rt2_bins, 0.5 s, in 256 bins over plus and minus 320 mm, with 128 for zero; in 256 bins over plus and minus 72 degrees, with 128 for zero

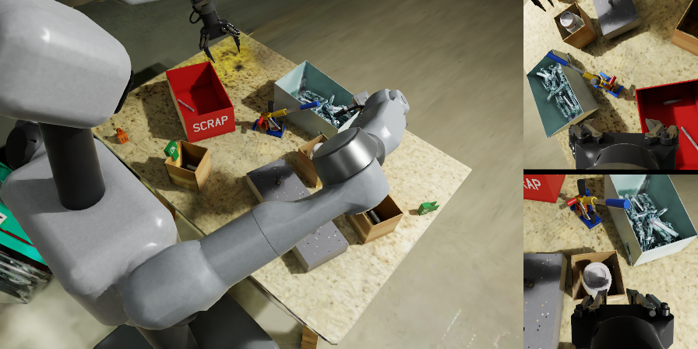R 689 -87 163, 20 41 -89, 96 -28 9, 36. L 622 362 294, 21 -20 -96, -81 51 -28, 88. Camera -48 -480 1045, 43 44 -79, 71 -70 0

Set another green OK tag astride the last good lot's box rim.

0 144 91 116 92 110 156 153 128 128 128 128 128 128 0
